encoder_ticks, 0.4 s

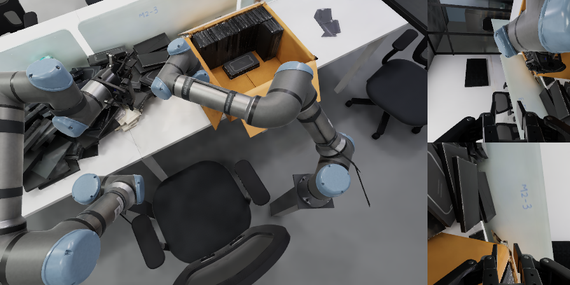R joints -26 -134 -51 -204 309 119, 637 125 252, 87 33 -37, 41 -3 91, 27. L joints -90 -58 -103 -211 291 -86, 368 243 503, 91 -37 -20, -19 7 -98, 34. Camera -199 -22 1109, 38 0 -92, -3 -100 -2
1748,523,1468,-271,5565,3399,27,1022,1386,871,-354,5361,1072,34

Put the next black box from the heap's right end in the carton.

1736,375,1466,-31,5592,3361,27,1022,1386,871,-354,5361,1072,34
